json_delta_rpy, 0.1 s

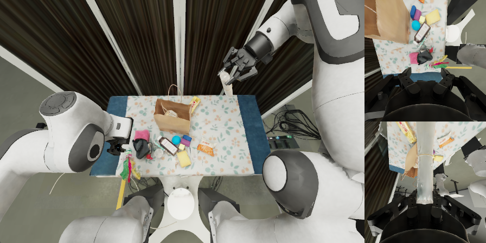R 559 -149 479, -42 66 -63, -82 -57 -4, 38. L 333 262 313, 1 0 -100, -100 -1 -1, 85. Camera 208 -3 867, 38 3 -93, 5 -100 -1

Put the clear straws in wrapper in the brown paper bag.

{"right": {"position": {"x": -6.6, "y": 17.6, "z": 7.2}, "rotation": {"roll": 2.8, "pitch": 2.2, "yaw": -4.8}, "grip": 0.00}}
